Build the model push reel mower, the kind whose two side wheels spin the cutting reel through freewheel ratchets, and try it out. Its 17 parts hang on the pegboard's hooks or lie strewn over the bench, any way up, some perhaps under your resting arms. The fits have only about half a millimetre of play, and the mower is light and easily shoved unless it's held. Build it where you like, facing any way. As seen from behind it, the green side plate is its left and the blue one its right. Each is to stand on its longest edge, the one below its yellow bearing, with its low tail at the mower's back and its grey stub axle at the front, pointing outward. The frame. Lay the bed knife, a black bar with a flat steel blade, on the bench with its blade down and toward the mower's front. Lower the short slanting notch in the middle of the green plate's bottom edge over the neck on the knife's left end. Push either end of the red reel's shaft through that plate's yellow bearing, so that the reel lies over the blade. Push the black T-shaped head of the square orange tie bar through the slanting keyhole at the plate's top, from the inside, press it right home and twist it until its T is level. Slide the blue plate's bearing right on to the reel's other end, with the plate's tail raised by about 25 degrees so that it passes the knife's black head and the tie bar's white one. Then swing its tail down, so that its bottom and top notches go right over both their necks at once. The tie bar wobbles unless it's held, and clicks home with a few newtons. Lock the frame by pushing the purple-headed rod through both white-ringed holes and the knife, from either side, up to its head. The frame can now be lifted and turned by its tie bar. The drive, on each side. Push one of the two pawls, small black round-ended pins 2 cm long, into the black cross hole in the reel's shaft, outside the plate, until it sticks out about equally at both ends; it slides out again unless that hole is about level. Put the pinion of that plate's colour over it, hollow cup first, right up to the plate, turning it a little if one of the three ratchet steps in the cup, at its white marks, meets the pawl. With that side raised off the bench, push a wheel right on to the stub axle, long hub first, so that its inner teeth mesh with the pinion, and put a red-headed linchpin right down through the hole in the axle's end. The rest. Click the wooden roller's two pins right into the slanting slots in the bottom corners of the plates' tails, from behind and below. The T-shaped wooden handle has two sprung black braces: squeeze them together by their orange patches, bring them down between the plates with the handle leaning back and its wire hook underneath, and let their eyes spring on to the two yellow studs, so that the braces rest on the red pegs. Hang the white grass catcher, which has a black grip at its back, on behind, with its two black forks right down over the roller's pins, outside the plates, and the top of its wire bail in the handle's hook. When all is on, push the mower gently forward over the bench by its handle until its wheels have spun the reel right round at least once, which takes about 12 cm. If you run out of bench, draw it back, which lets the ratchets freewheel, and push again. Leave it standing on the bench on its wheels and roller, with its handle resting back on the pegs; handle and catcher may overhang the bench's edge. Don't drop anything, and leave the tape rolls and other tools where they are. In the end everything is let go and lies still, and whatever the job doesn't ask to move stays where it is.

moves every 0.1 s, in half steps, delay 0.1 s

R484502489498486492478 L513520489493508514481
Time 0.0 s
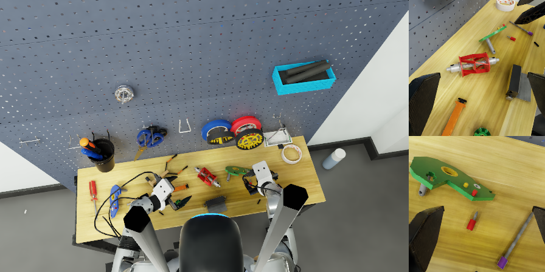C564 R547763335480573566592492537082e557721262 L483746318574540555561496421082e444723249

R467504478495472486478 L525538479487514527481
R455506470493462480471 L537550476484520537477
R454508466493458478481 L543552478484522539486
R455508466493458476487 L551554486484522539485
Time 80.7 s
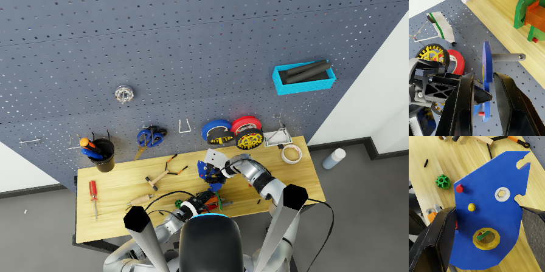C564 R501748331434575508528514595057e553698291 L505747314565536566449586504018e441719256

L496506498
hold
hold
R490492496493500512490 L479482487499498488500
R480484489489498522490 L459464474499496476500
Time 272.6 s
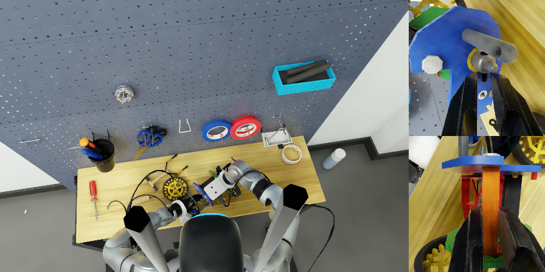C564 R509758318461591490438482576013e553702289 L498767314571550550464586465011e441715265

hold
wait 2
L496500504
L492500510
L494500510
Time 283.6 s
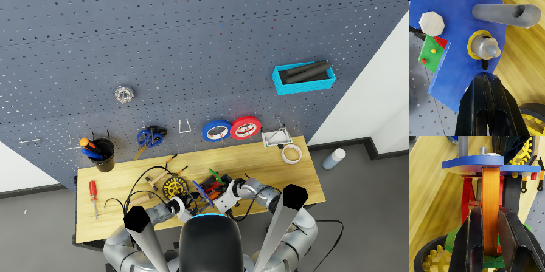C564 R510759316441580514446448566013e565704279 L496767317570551550463586465000e441715267

L504500494
L506500492
L508498492
L506498492
L508498492
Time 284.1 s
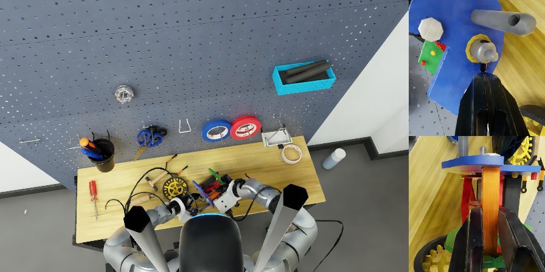C564 R510759316441580514446448566013e565704279 L496767316570550550463586465000e441715267

L506498492
L506500492
L504500494
hold
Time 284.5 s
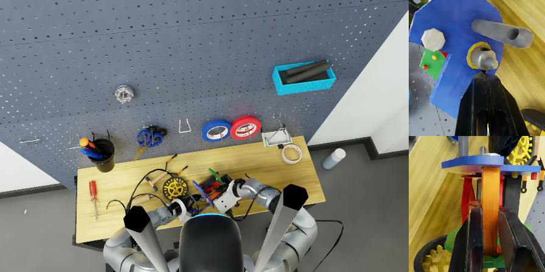C564 R510759316441580514446448566013e565704279 L497767315570550550463586465000e441715266

hold
hold
hold
hold
hold
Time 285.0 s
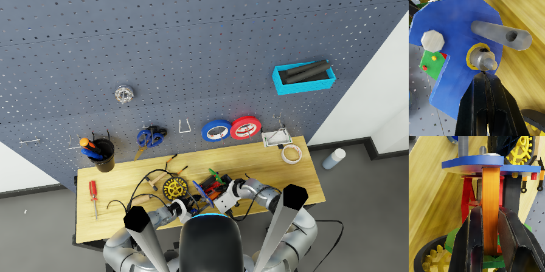C564 R510759316441580514446448566013e565704279 L497767315570550550463586465000e440715266

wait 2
L484492497
L468482495
L462478488490492494514
L467478486481484485513
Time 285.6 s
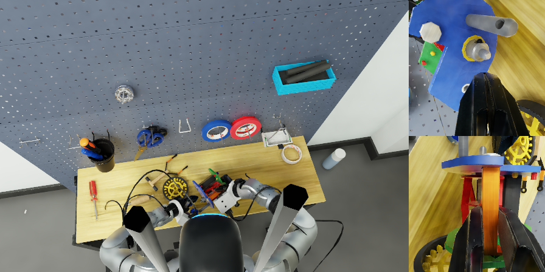C564 R510759316441580514446448566013e565704279 L493766313570552550462585464003e438713264

L485484485473476479517
L492490490469472479509
L496494494469470479511
L492498498469468479508
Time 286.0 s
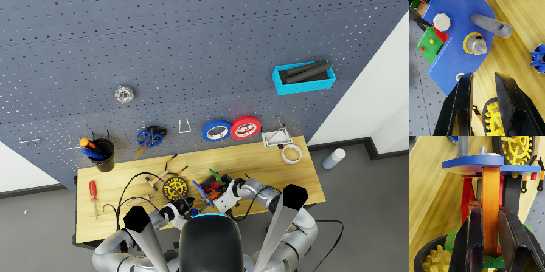C564 R510759316441580514446448566013e565704279 L491765310569553550475581447021e435712261

L492500496467470478511
L494502496467470478508
L496504494467470478511
L496506494467468478508
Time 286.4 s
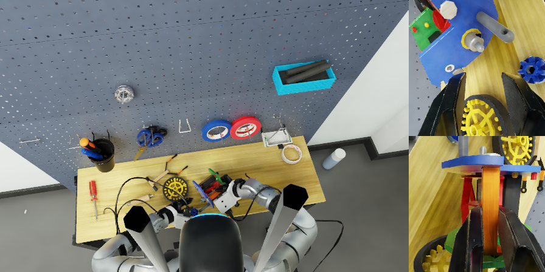C564 R510759316441580514446448566013e565704279 L490766308566556551497569428036e435713258

L498506494467468478509
L498508492467470478506
L498510492467470478505
L498512492467470478500
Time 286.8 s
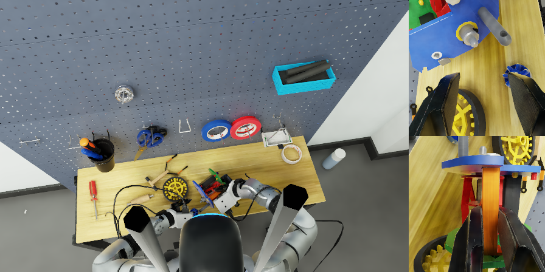C564 R510759316441580514446448566013e565704279 L489768306563559551517553417046e435715255

L498514492467470478500
L496516490467470478500
L496518490467470478500
L492520490465468478500
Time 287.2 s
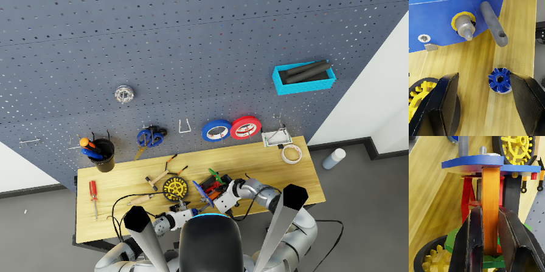C564 R510759316441580514446448566013e565704279 L489771304562561549537533413047e437716253

L494522492467470480500
L494520492471474483500
L496518492477480485500
L494516492479480487500
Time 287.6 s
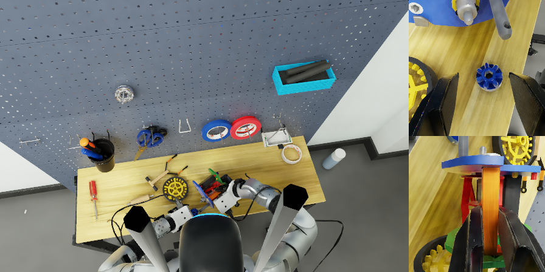C564 R510759316441580514446448566013e565704279 L489774302561563548551516415047e438718251

L496516492479480487500
L494516492477480487500
L496512494482486491500
L496508496490492496500
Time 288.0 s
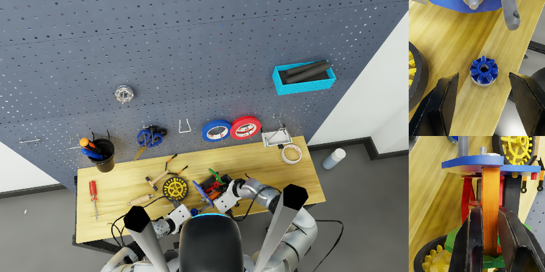C564 R510759316441580514446448566013e565704279 L488776301560564547560503420047e439719250

L498504496496496498500
hold
hold
hold
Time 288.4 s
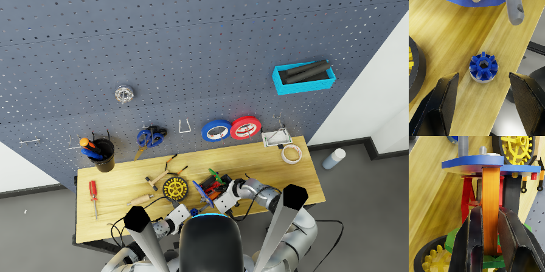C564 R510759316441580514446448566013e565704279 L488776301560565546561500421047e439719250

hold
L506510504
L510516508
L512518509
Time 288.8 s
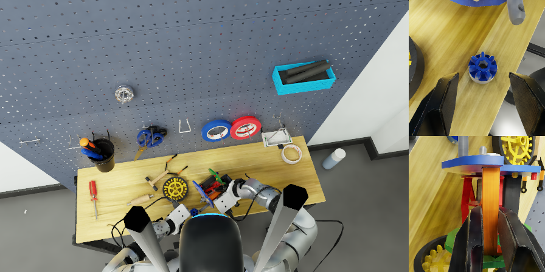C564 R510759316441580514446448566013e565704279 L489777301560565547562499422047e440720250

L504514504
L506512504
L508510506
L512510507
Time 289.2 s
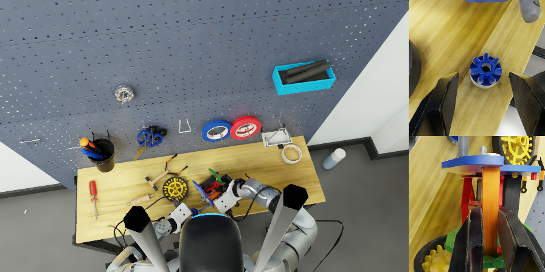C564 R510759316441580514446448566013e565704279 L490780302560565547563498423047e442721251

L510510504
L508508504
L508506502
L504504502502502500472
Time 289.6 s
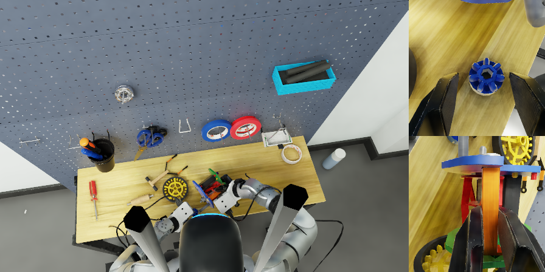C564 R510759316441580514446448566013e565704279 L491781303560565547563498423047e444722252

L504502500502502500472
L502500500502504502483
L502500500502504502489
L502500500502504502489
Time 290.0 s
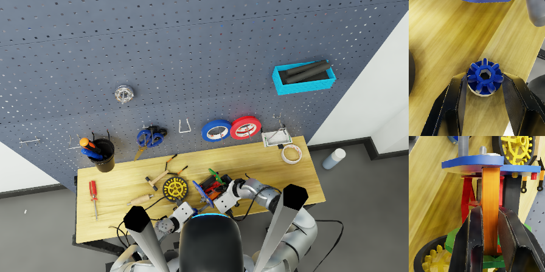C564 R510759316441580514446448566013e565704279 L491782304560564548563498423031e445723252

L502500500502502502489
hold
hold
hold
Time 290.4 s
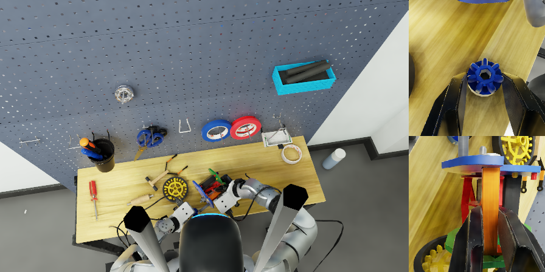C564 R510759316441580514446448566013e565704279 L491782304560564547562499422031e444722253

hold
L498482496506506502490
L492462494514512505490
L488456489524518507490
L487466485530522509490
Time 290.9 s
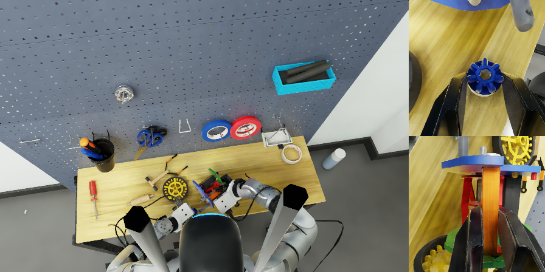C564 R510759316441580514446448566013e565704279 L490778303561564548559505419031e442721252

R486500497498490498490 L491470486536526508490
R474498493498478498490 L487472485538528508490
R466500490498470496490 L487472485538528508490
R466502488498468496490 L483476483536526510490
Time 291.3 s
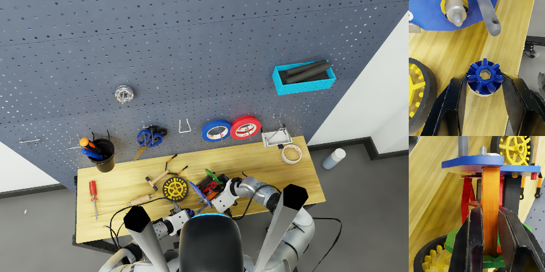C564 R507758316440580509441449562013e563704281 L488773300565557550545524414031e437718249

R466502488496468494490 L481480485536526510490
R466502488496466494490 L483482485536526512490
R468502489496468494490 L483486487534526512490
R470504489496468494490 L482488489534526512490
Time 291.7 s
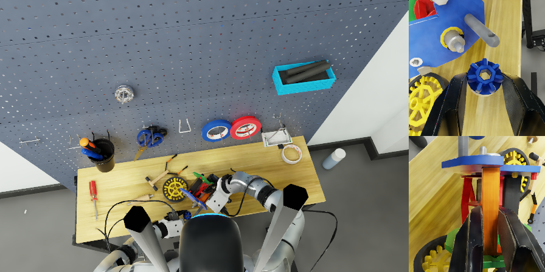C564 R500758314441581497429450550013e556704286 L486769298570550551529546416031e435715249

R482504491498478496490 L482492489534526512490
R498504498498490496490 L482492491536526512490
R504504500 L480494495536526512490
L480496495534528512490
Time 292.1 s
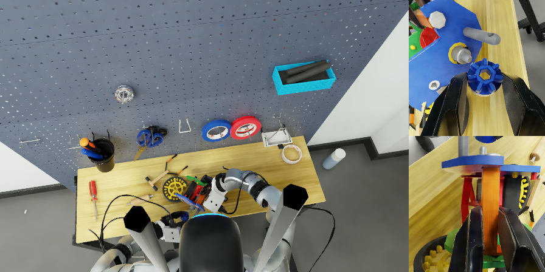C564 R497758313443582489423452542013e551703289 L484767297575544550512564424031e434714250

L482500495534528512490
L482502495533526514490
L484504493531524513490
L490500496534524512490
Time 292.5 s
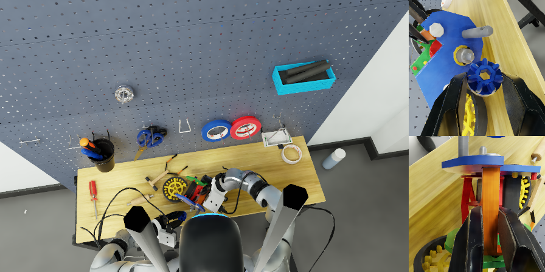C564 R497759313444582489422452542013e551703289 L482767297580539545496580440031e434714253

L492502498534526512490
L494504498534526512490
L498502498534524512490
L498504498533524514490
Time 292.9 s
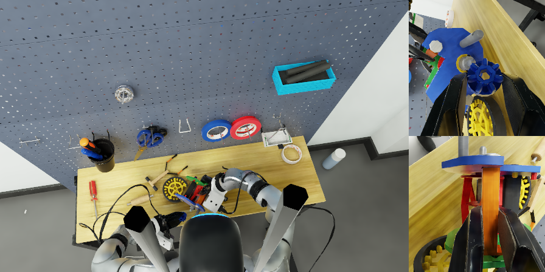C564 R497758313444582489422453542013e551703289 L482766296585534539482590459031e435713256

L502502500535524514490
L506500500536526512490
L510500500536524512490
L512500501536524512490
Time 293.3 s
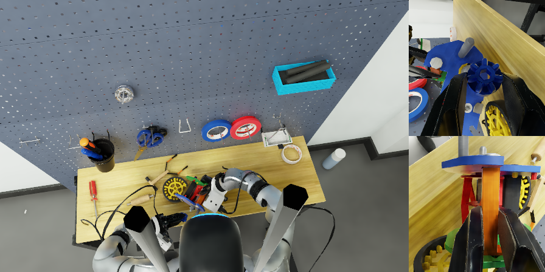C564 R497758313444582489422453542013e551703289 L483767296589533532471594482031e435713258

L514500503536524512490
L514498505536526512490
L512498509528518507490
L509498512518512505490
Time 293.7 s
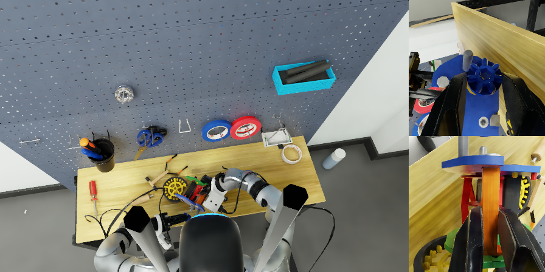C564 R497758313444582489422453542013e551703289 L486767295591533524464593509031e436714260

L507500516512506503490
L505502518510504504490
L501502514506502504490
L498500510
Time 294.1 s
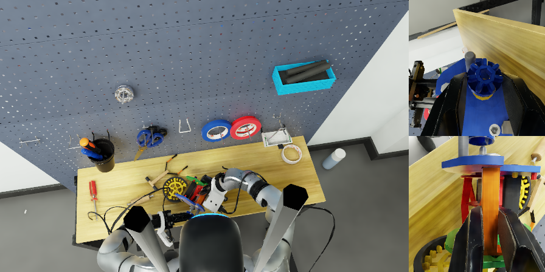C564 R497758313444582489422453542013e551703289 L488766297592533522464592516031e437714262

L494502506
L494502506
L494500506
L494500506
L496500506
L496500506
L496500504
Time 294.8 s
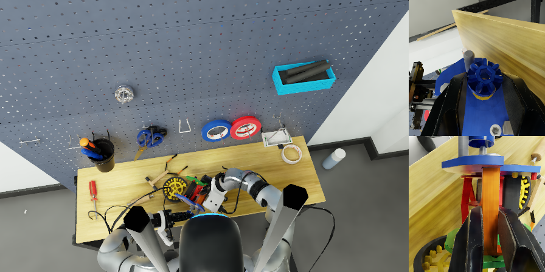C564 R497758313444582489422453542013e551703289 L488767297592534521463591517031e438714263

hold
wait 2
L500498504500500496490
L500500506
L500500506500502494490
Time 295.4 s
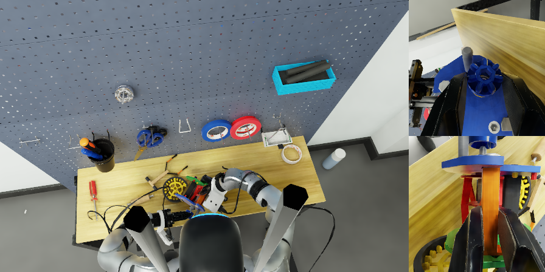C564 R497758313444582489422453542013e551703289 L487767298592533522463591517031e438714263

L504500502500504494490
L504502496
L502504494
L504504494
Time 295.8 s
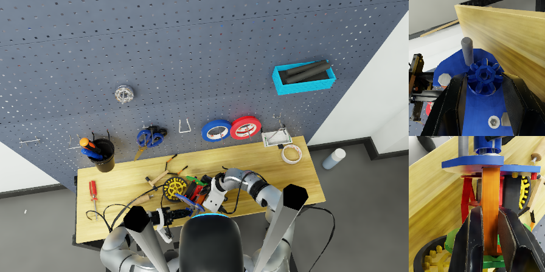C564 R497758313444582489422453542013e551703289 L487766300593530523465592517031e439715264

L504504494
L504502496
hold
hold
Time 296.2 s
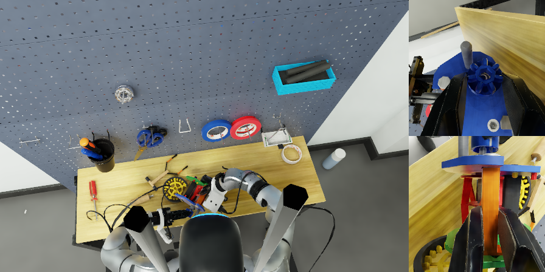C564 R497758313444582489422453542013e551703289 L488767299593531522466592517031e439715264

hold
L502500502
L504500504
L506500504500502500490
L506500506
L502502504
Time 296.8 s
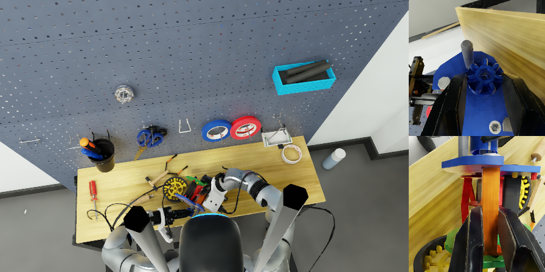C564 R497758313444582489422453542013e551703289 L488766300593530521466592518031e440715265

hold
hold
hold
hold
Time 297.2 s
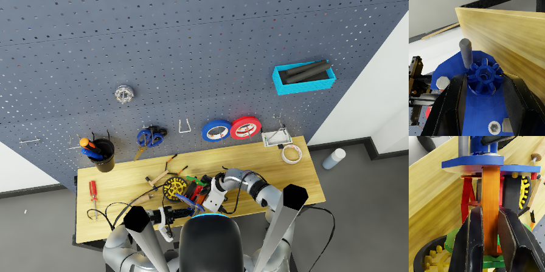C564 R497758313444582489422453542013e551703289 L489767300593530521466592518031e441715266

L502500502
L504500506
L506500506
L506500506
L504500506
L504502508
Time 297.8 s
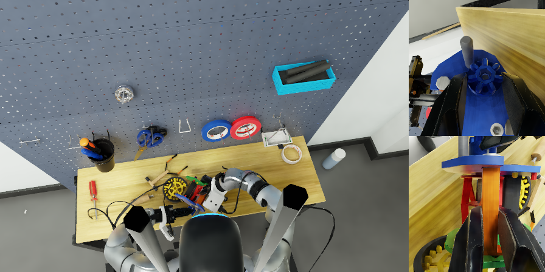C564 R497758313444582489422453542013e551703289 L489767301593530520466592518031e441715266

L504502506
hold
hold
hold
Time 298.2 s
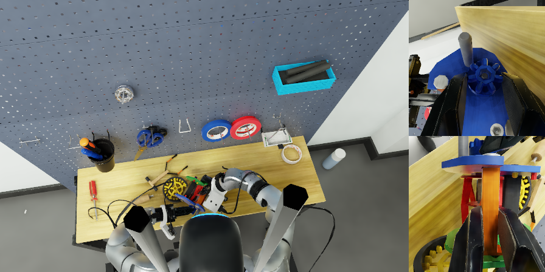C564 R497758313444582488422453542013e551703289 L490767302593530520466592518031e442716267

L502500504
L504500506500500498490
L504500508
L502500508500498496490
L502500506
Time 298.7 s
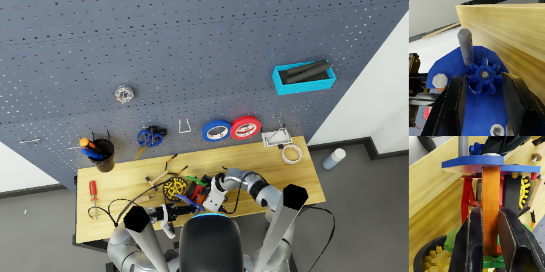C564 R497759313444582489422453542013e551703289 L491767303593530520467593518031e443716268

L500500504
hold
hold
hold
